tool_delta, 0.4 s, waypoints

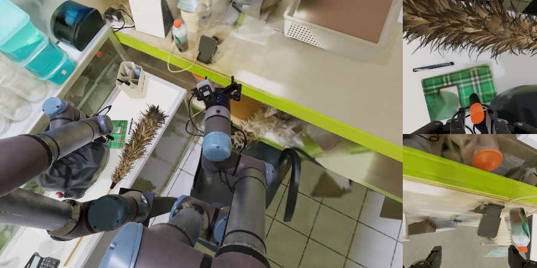R 17 638 404, 5 34 94, -100 0 5, 87. L -582 949 314, 2 100 0, -29 0 -96, 30. Camera 1077, -7 95 29, 100 7 0

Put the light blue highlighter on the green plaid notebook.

R500500500500500500501 L503488467500499500499
